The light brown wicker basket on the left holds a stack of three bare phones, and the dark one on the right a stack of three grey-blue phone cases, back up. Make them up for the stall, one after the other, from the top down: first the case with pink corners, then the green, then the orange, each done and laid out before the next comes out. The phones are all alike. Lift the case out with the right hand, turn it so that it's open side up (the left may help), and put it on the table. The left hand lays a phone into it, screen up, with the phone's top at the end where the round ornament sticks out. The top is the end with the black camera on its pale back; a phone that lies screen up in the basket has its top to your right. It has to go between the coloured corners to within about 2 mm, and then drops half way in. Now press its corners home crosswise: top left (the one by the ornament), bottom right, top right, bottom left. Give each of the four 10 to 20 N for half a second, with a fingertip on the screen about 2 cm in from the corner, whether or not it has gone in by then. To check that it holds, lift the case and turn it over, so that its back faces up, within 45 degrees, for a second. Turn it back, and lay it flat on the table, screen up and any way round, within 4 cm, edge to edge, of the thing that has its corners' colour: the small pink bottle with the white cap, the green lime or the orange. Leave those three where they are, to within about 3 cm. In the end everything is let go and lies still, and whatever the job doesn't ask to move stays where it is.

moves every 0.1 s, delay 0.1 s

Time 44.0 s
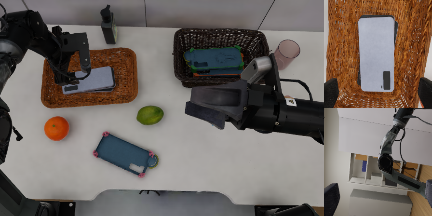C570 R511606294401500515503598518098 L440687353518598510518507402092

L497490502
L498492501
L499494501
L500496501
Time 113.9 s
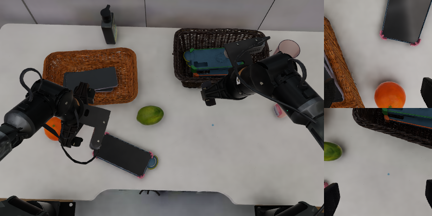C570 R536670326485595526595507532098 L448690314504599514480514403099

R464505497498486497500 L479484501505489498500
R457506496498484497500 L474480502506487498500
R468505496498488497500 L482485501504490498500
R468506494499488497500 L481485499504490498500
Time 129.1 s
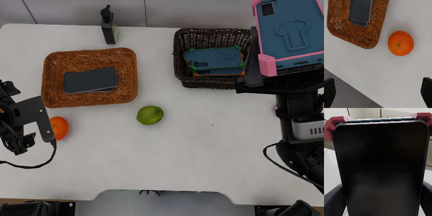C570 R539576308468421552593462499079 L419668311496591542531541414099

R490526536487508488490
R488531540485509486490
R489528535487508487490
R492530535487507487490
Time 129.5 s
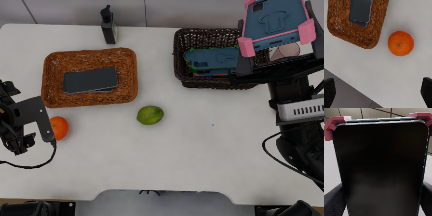C570 R536584317463433565587450498079 L419668311496591542531541414099

R495531536486508487490
R496527531488507489490
R496530530488507488490
R498533531487507488490
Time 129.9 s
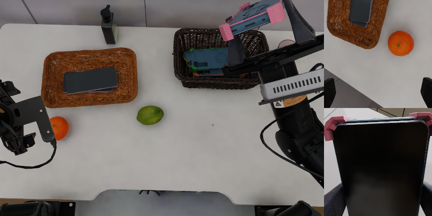C570 R535593326461448576580440500079 L419668311496591542531541414099

R499529527489506490490
R501532527488506489490
R502534528487506488490
R503529524489506490490
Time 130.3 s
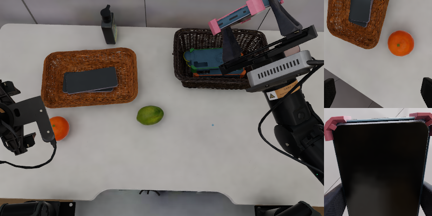C570 R535603334461464585572431505079 L419668311496591542531541414099

R504533524488506489490
R505535524487506488490
R506530521488505490490
R507533520487505490490
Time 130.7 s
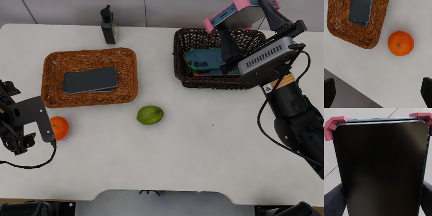C570 R537614341462482591563424512079 L419668311496591542531541414099

R509536519487505489490
R508531516489504490490
R510534515488504489490
R511536515487504488490
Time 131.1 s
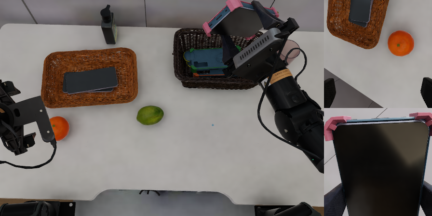C570 R539625345465500594556420521079 L419668311496591542531541414099

R510531513489504490490
R511534511488504489490
R513537510486504489490
R513530509488503491490
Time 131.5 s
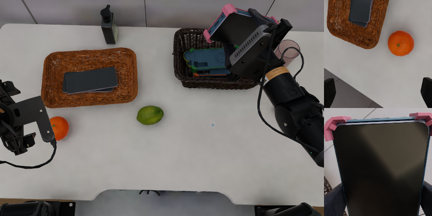C570 R543636348470518594547417531079 L419668311496591542531541414099

R514533507487503491490
R516536506485503490490
R513530505488503491490
R515533502486502491490
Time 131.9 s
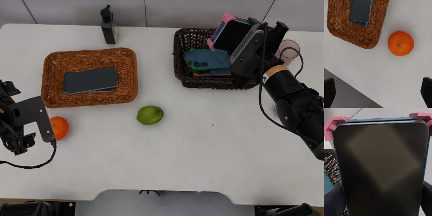C570 R547647348475536590540419544079 L419668311496591542531541414099

R517536500485502490490
R515530500487502492490
R516532498485502491490
R518535496484502491490
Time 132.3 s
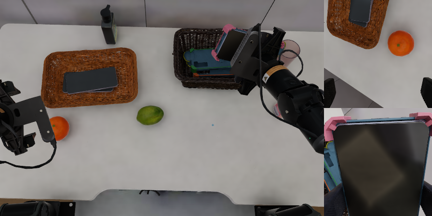C570 R552657347480552583533424556079 L419668311496591542531541414099

R516528496487502493490
R518531493485501492490
R519533490483500491490
R516527491486500493490
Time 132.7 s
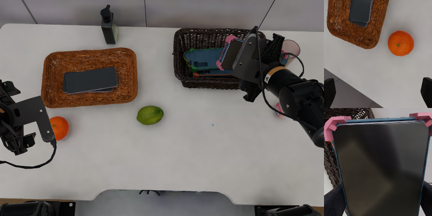C570 R557666344486567573528432567079 L419668311496591542531541414099

R517529487484501493490
R519532484481501493490
R515525487485501494490
R517527483483500494490
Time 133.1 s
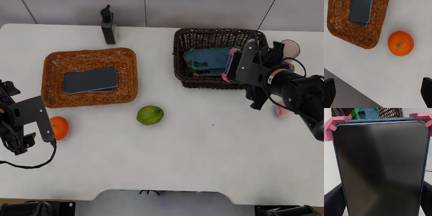C570 R562675339492580560525443579079 L419668311496591542531541414099

R519529479480500493490
R516523483484499494490
R517524478482499495490
R518525474480499495490
